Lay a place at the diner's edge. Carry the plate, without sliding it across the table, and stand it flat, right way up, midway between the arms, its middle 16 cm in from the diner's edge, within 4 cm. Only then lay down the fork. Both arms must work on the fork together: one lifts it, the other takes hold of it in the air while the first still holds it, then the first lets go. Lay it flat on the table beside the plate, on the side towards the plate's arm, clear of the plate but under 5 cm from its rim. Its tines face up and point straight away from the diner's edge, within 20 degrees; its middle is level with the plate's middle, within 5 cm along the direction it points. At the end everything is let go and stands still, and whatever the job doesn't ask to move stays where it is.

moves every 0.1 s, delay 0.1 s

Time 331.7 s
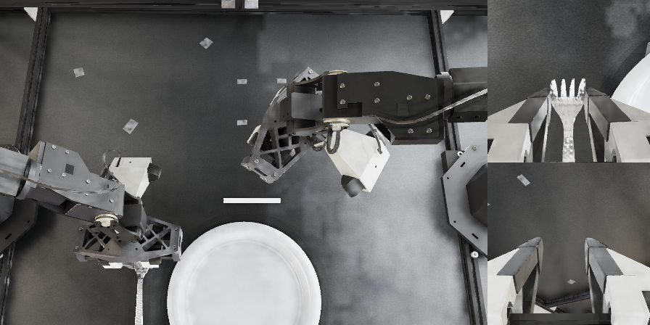C573 R509654310472595517450501414031 L461688264501597474600499500024

R500504499 L498520499
R500504499 L495517500
R501503499 L494512501
R501503500 L494508501
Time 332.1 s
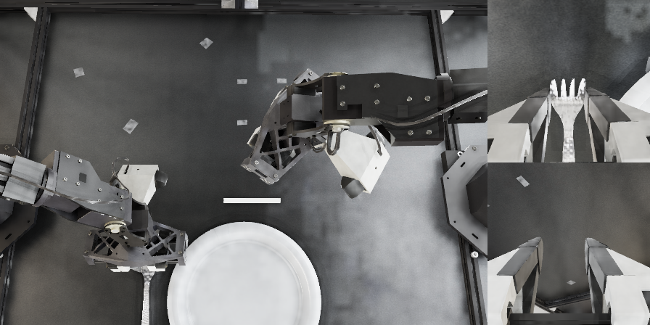C573 R509654309472595517449501414031 L462694263503597474600497500024

L494506501
L493504501
L493504501
L494503501
L494503501
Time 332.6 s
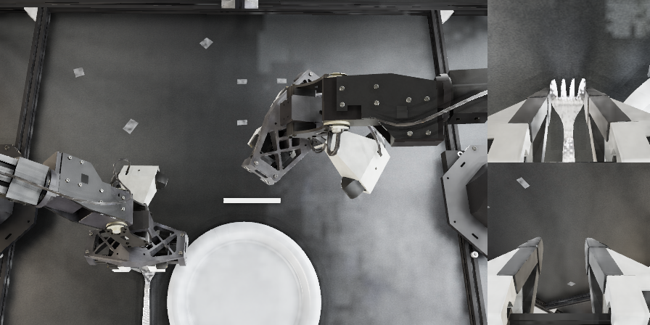C573 R509655309473595517449501414031 L462695263502597474600497500024

L496502500
L498501500
hold
hold
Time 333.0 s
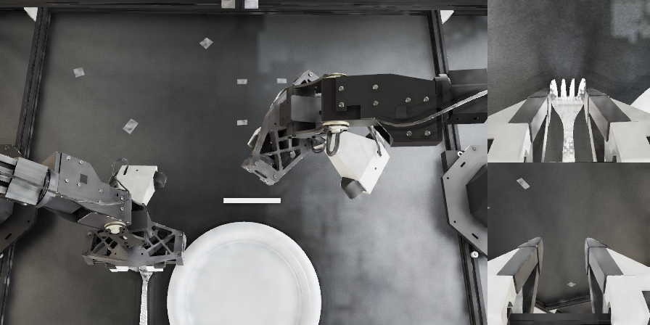C573 R509655309473595517449501414031 L461695264501597474600498499024

hold
L499501500500500501514
L500500500500500500513
L499500500500500500511
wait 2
